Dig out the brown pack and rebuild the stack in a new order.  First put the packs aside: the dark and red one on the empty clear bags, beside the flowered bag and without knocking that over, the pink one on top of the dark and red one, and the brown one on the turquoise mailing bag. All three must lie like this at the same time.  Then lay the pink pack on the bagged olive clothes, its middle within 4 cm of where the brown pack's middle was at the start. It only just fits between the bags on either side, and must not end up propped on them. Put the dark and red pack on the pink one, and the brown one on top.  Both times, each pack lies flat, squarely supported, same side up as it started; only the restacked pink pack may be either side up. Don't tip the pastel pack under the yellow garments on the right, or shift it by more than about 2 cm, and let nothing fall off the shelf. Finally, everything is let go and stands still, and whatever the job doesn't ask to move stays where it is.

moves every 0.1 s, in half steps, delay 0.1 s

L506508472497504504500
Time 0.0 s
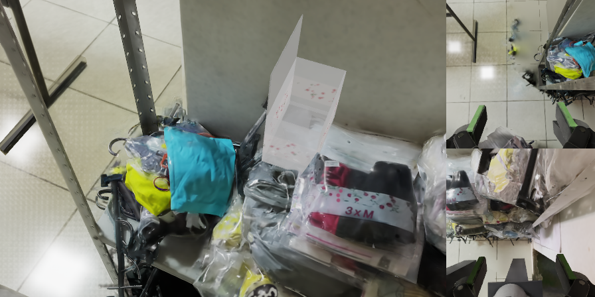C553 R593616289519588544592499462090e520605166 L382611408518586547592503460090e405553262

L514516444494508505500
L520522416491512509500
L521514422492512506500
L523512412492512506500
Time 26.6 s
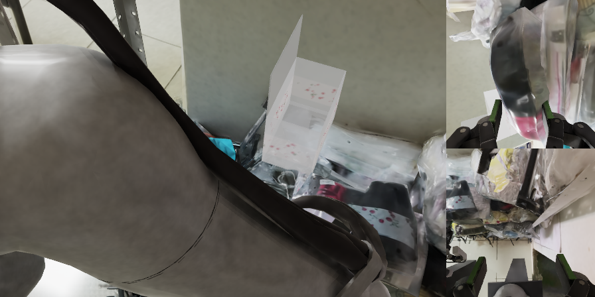C553 R593616289519588544592499462090e520605166 L544678343548541578479591465055e456549287

L503468501519510488490
L508468503516514487490
L514470506512518487490
L514470511509518487490
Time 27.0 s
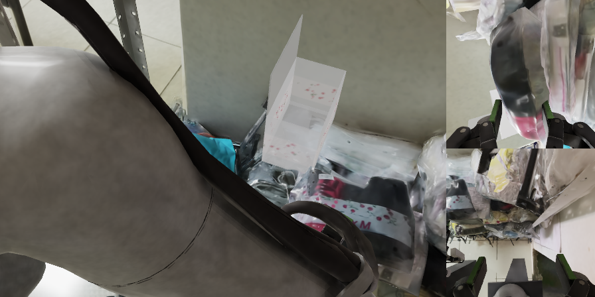C553 R593616289519588544592499462090e520605166 L543676344550536579478593471055e455549288

L515472517509518487490
L514472518506516486490
L513476513506512486490
L513478507504508487490
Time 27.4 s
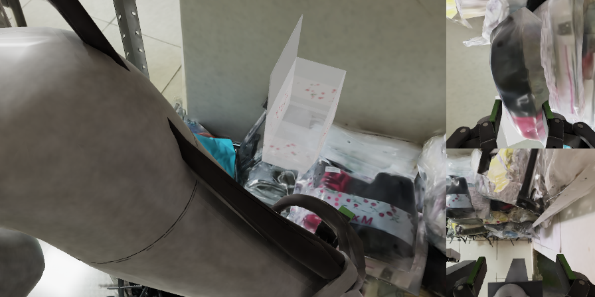C553 R593616289519588544592499462090e520605166 L544675346556534576477594475055e453548290

L513480503503506487490
L513482500503506487490
L513484500504506489490
L513484500504504489490
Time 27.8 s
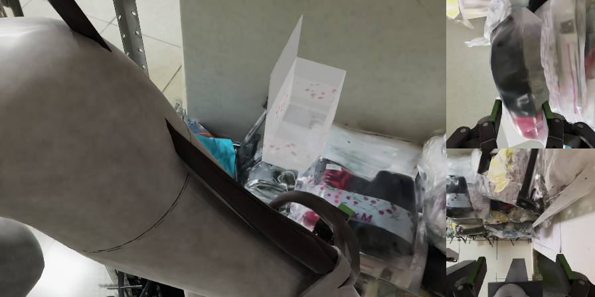C553 R593616289519588544592499462090e520605166 L544674346558533575477594475055e452548291

L512488501504502489490
L507492501503502492490
L505496497
L503500496
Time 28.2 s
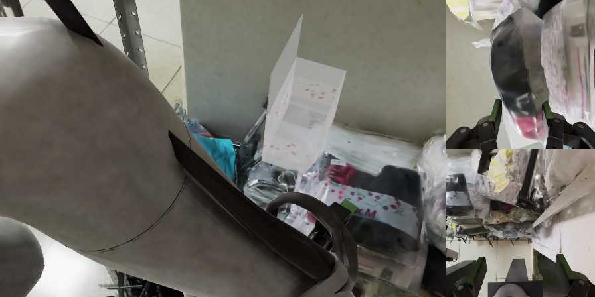C553 R593616289519588544592499462090e520605166 L545672347560530574482596477054e452548291

L503502496
L503502496
L503502496
L503502496
hold
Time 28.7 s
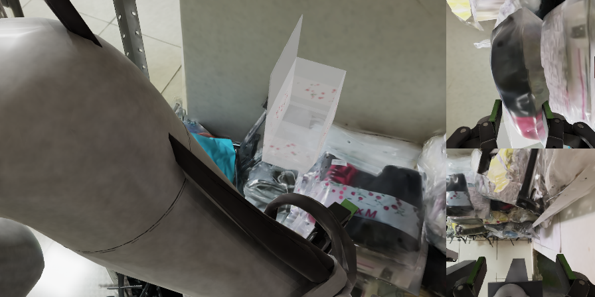C553 R593616289519588544592499462090e520605166 L545672347560529574482596477054e452548291

hold
hold
hold
hold
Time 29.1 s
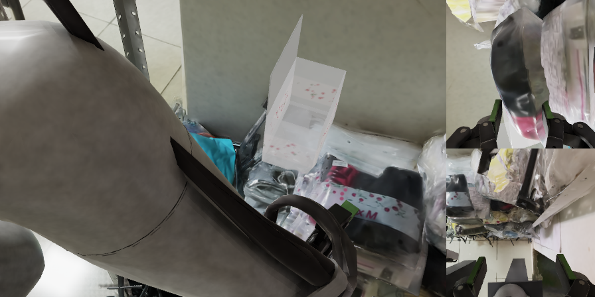C553 R593616289519588544592499462090e520605166 L545672346561529574482596477054e452548291

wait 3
L512500523494500501490
L521502545488500504490
L530506568483500506490
L534510586479498508490
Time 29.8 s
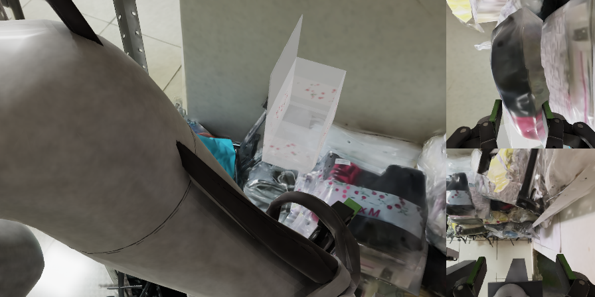C553 R593616289519588544592499462090e520605166 L547672348561530573482595476054e453548291

L535514595479498511490
L537518595479500511490
L538522593479502511490
L538524593480502513490
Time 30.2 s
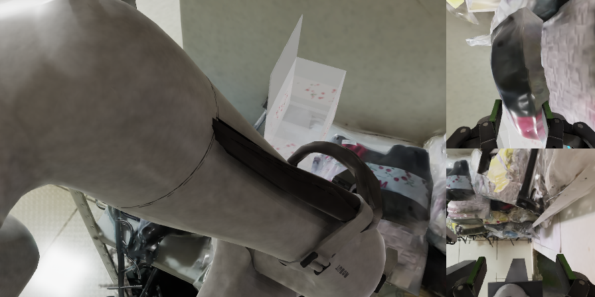C553 R593616289519588544592499462090e520605166 L552672361560538571480592467054e457550292

L538526593480500513490
L538526593479500515490
L535532587476500514490
L534538581472500516490
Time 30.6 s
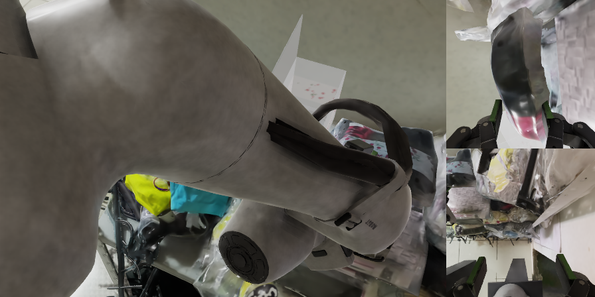C553 R593616289519588544592499462090e520605166 L557674373559546567477589460054e466554293

L527546571469500518490
L524552564465500520490e557548577
L517552552469500518490e542542582
L513548543474498515490
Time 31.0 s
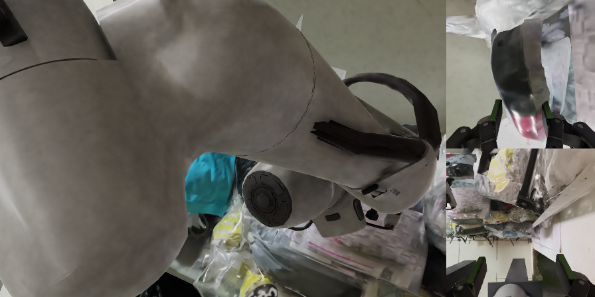C553 R593616289519588544592499462090e520605166 L562679382556558560471581449054e474559298

L506540530481500512490
L503538519485500510490e513522552
L502530513489502514490e513520543
L502522513492502520490
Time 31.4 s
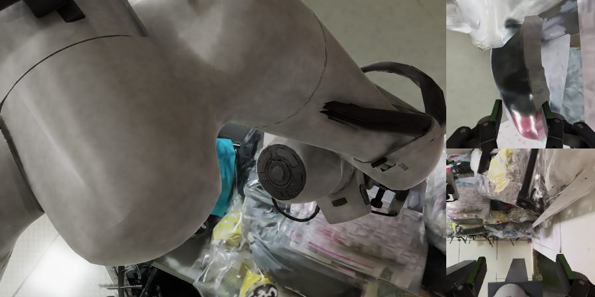C553 R593616289519588544592499462090e520605166 L564685386554564555469576443054e478563306

L505514513493504526490
L509516513493506530490e540538509
L508518512494508532514
L506520508495508534500
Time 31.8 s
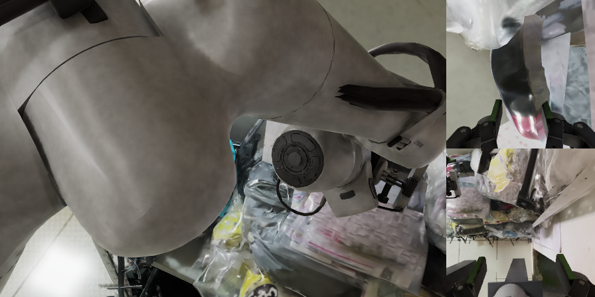C553 R593616289519588544592499462090e520605166 L565686388549569554463572441054e480566308

L499516494496508527525
L494510483497506520520
L486488476499504512510
L477466472501502506500
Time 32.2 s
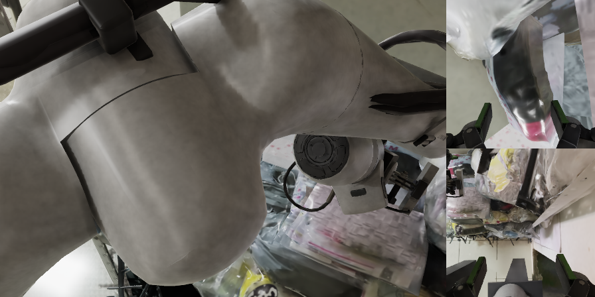C553 R593616289519588544592499462090e520605166 L567687387544573552455568442079e485569305

L465446462504500503500
L457436446505498497500
L449444425507496492500e428432433
L446458411508496489500e418430432
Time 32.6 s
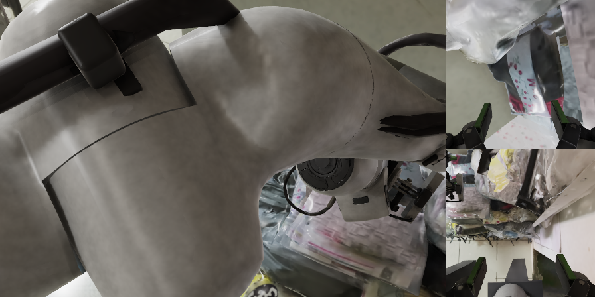C553 R593616289519588544592499462090e520605166 L566682382544571555454571446079e484567297

L442474417507496492500
L437486415508496494500
L437492415510496493500
L440496412510496493500
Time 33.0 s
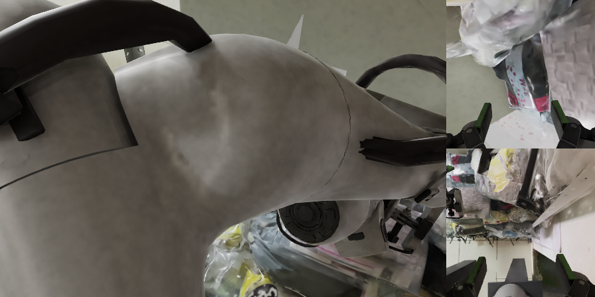C553 R593616289519588544592499462090e520605166 L562678369547564560460577449079e476561285

L440500407510496493506
L441502406508496494506
L442502413509496495500e415454501
L450502436e429460518
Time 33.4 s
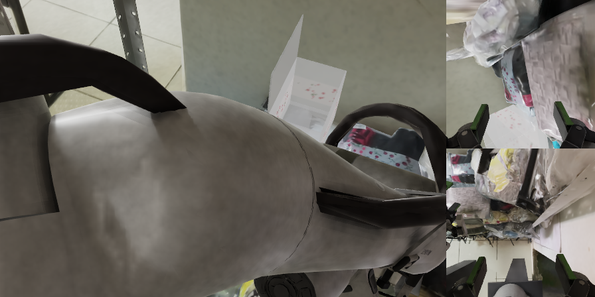C553 R593616289519588544592499462090e520605166 L558677356550556566466583455085e468557276

L453502448503498501505
L457500459500496500505
L461500464
L466502464498498501500
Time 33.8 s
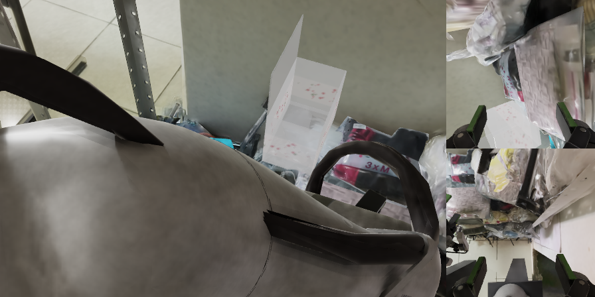C553 R593616289519588544592499462090e520605166 L554677347551551569470586459090e462554273

L470504468499498503500
L473504473
L476504479499498503500
L477502480
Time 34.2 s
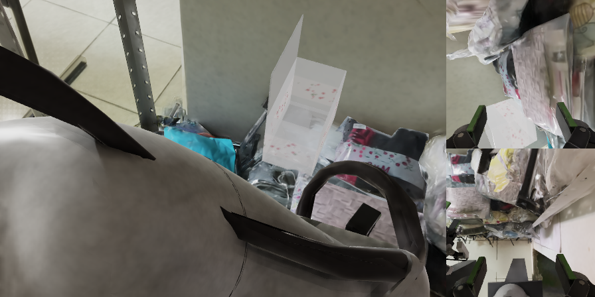C553 R593616289519588544592499462090e520605166 L552677342552549570471587460090e459552273

L478502482
L479504481497498504500
L482504487496498504500
L483504493496498506500
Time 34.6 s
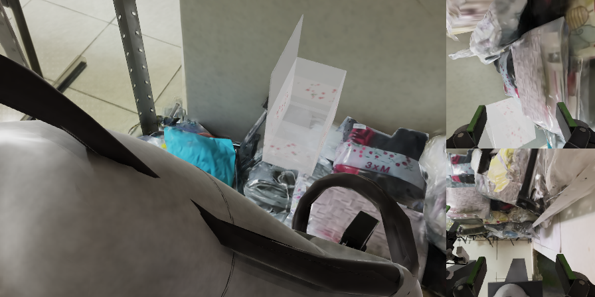C553 R593616289519588544592499462090e520605166 L551677340552548571473588461090e457552273

L485504497496498506500
L486504498496498506500
L486504498496498506500
L486504498496498506500
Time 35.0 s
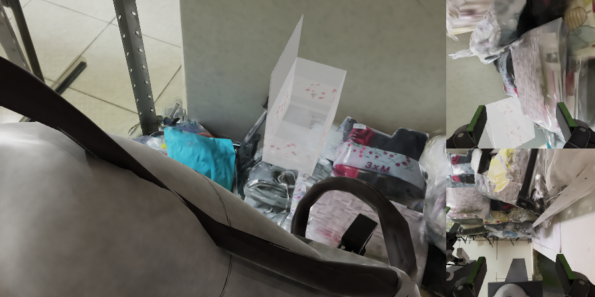C553 R593616289519588544592499462090e520605166 L550677339552548571473588461090e457551274

L488502499496500504500
L493502499
L496500500
hold
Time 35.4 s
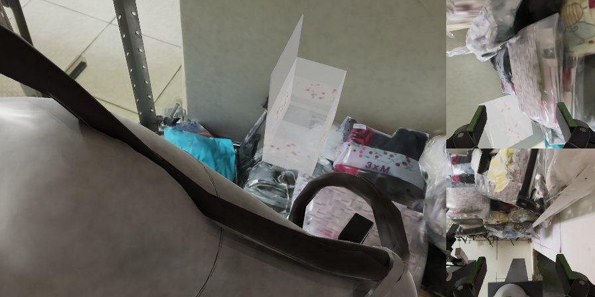C553 R593616289519588544592499462090e520605166 L549678339550550571471587459090e455550276

hold
hold
hold
hold
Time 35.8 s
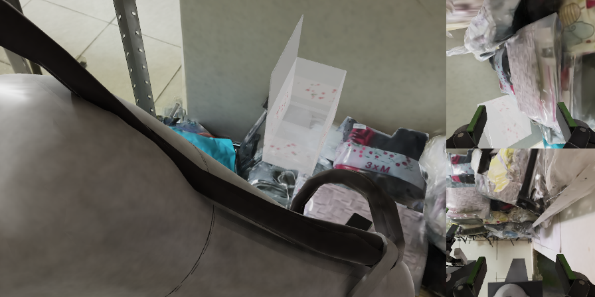C553 R593616289519588544592499462090e520605166 L548678339550551570471586458090e455550278

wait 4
L503528501512500494500
L502554499520500487500
L500582500527498482500
L498600501532498479500
L500602504530498480500
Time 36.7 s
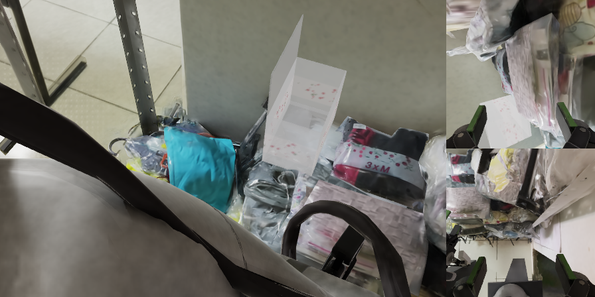C553 R593616289519588544592499462090e520605166 L548682338553542574476591466090e461556268

L501598511529498481500
L506572526518496486500
L512548541509494491500
L516528554502492495500
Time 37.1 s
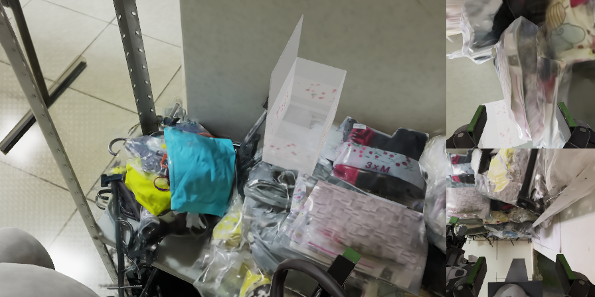C553 R593616289519588544592499462090e520605166 L548693337558527577482596479090e473572250

L517514561498490496500
L516514553495492498500
L511516544493494499500
L506514530488496504500
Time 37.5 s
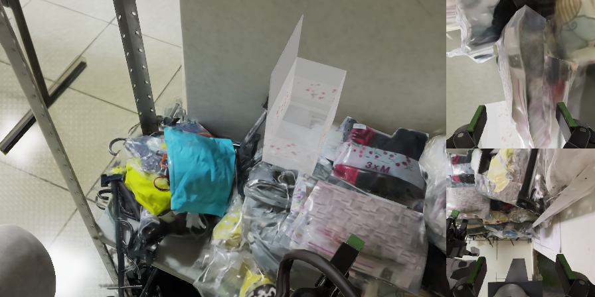C553 R593616289519588544592499462090e520605166 L551694344557523579485597482090e477577248

L502510521485496505500e508478538
L499500516477496512500
L497490513470494515500
L493490508471494514500
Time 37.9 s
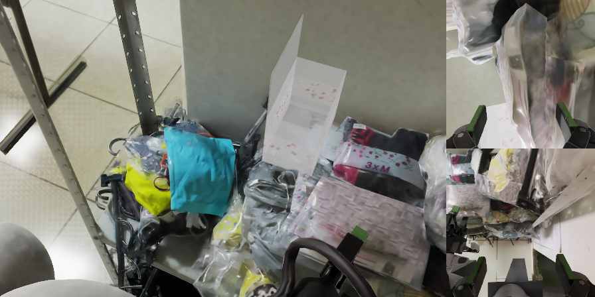C553 R593616289519588544592499462090e520605166 L553693347557527578482596480090e478576251

L487492502477494512500
L482500496480496510460
L478508491483496511460
L476512492487496509460
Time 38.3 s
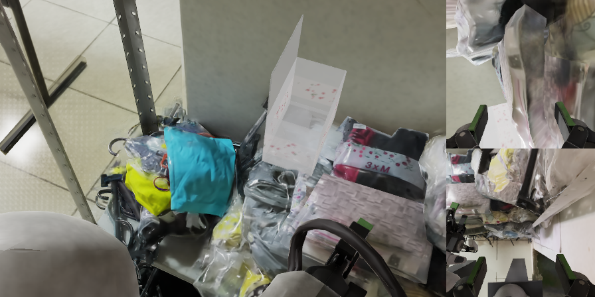C553 R593616289519588544592499462090e520605166 L554690347555534576480594472082e476570257

L478512496488496508460
L481510498490496507460
L482510500490496507460
L484510499492498506460
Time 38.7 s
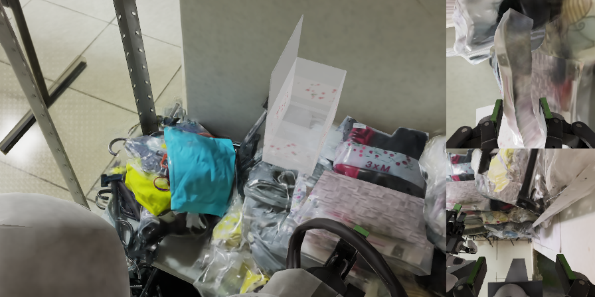C553 R593616289519588544592499462090e520605166 L553691346555536575479593470052e475568258

L484510499492498506460
L485510501492498506460
L487508500494498505490
L489508501496498504490
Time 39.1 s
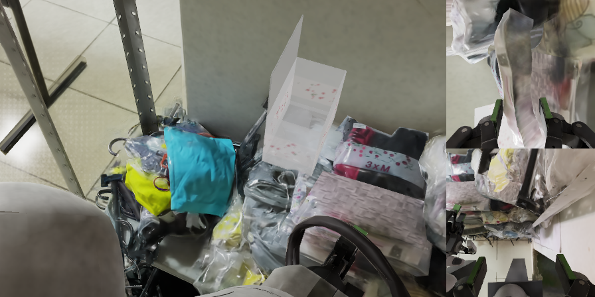C553 R593616289519588544592499462090e520605166 L552691346554538575478592469052e474567259

L490508498
L492510497
L494510496
L495510498
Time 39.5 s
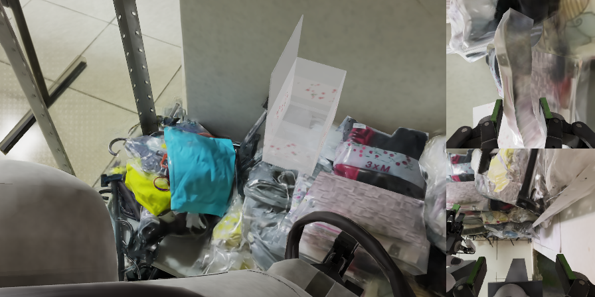C553 R593616289519588544592499462090e520605166 L551691347553540575477592467052e474566261

L493498495505500497490
L491484491512500494490
L492466488517500489490
L495446487521500485490
L506424490523500484490
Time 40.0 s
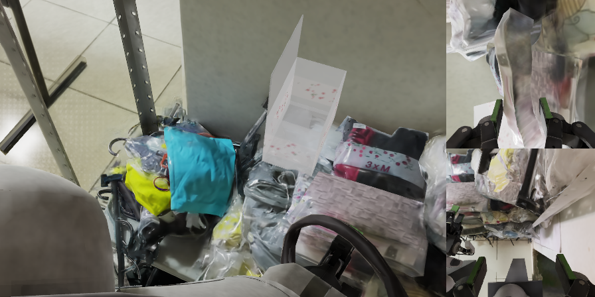C553 R593616289519588544592499462090e520605166 L550691346553539575477592469052e473565260

L517402498522500482490
L522410504519498484490
L520426508514498484490
L515444508513496487490
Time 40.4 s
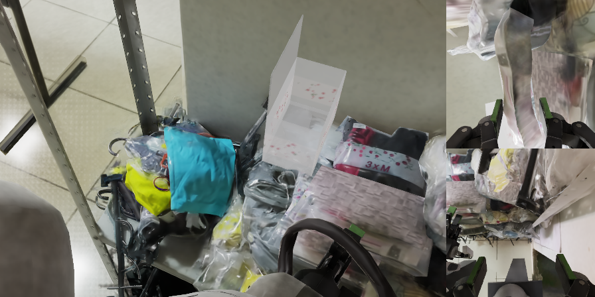C553 R593616289519588544592499462090e520605166 L550685344555533576479594474052e469564258

L513452509512498487490
L515456508513498487490e488490504
L517456507513498487490
L516460505511498490490
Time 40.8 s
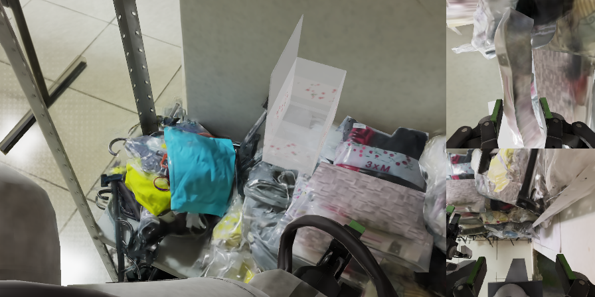C553 R593616289519588544592499462090e520605166 L550682345555531577481595475052e467562260

L512472501507500492490
L507482501504500496490
L504490503
L502496504
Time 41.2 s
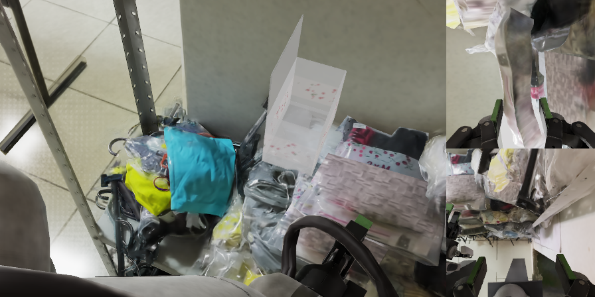C553 R593616289519588544592499462090e520605166 L551678345556527578485596478052e466561260

hold
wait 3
L504502500504500496490
L508502498506502490490
L511504508506502490490
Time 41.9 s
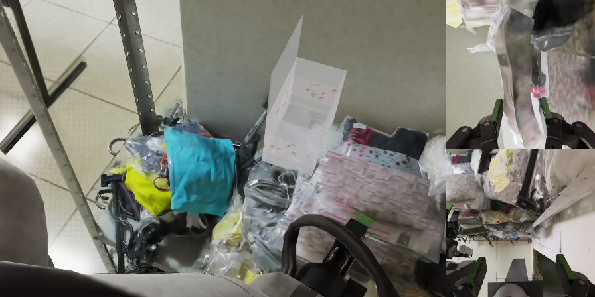C553 R593616289519588544592499462090e520605166 L552678345556525579485597479052e466561260

L512508514505502493490
L517512529504500494490
L524514542504500494490
L530516550502502495490
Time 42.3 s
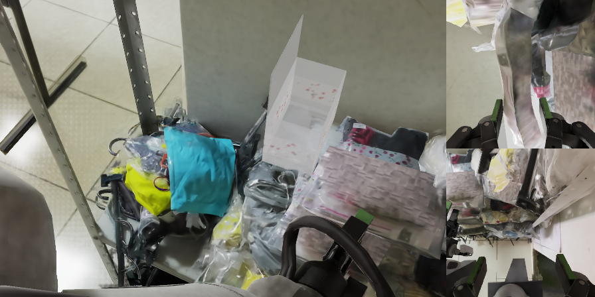C553 R593616289519588544592499462090e520605166 L552677347556522580487598482052e467562259

L533518553502504495490
L537522555500504496490
L539524554501506497490
L541528558
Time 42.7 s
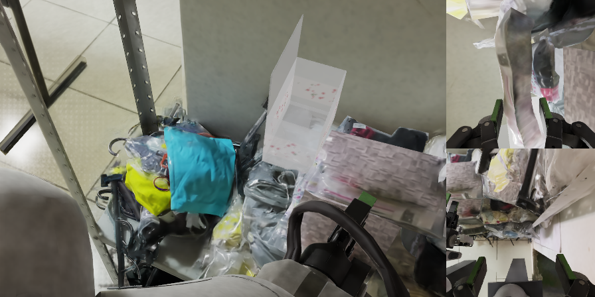C553 R593616289519588544592499462090e520605166 L554676355556518581490598485052e472565260

L541534562
L542538569497504499490
L544542574
L543546572497504499490
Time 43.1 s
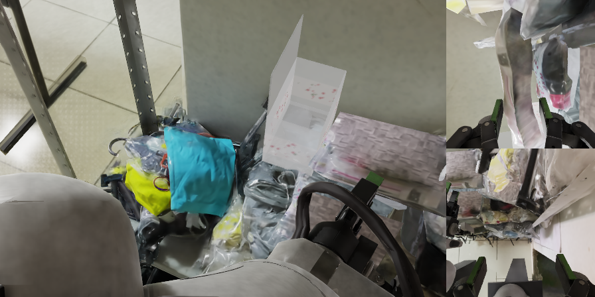C553 R593616289519588544592499462090e520605166 L559675364556515581491599487052e478569261

L542552570
L532562549496504502490e564564517
L524572530496504502490e558564509
L516570514495506503490
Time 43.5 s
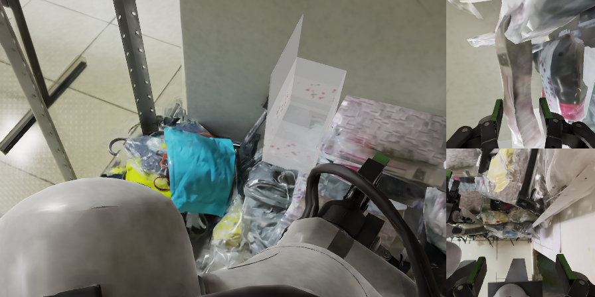C553 R593616289519588544592499462090e520605166 L563676373556513582493599490052e485574264

L513562504496506502490
L512550505496506502490
L511542508496504500490
L509538504490504503490
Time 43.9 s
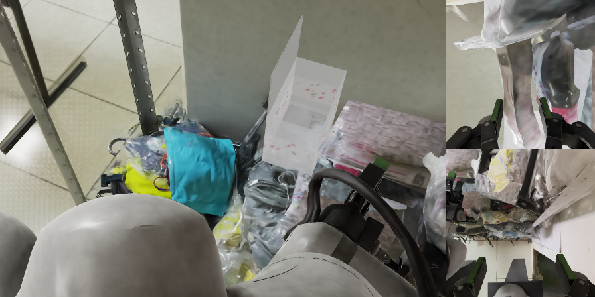C553 R593616289519588544592499462090e520605166 L564680373557513581492599490052e488578264

L505536502487504505490
L498534487477504512521
L493530472469502518521
L484516450461502524525
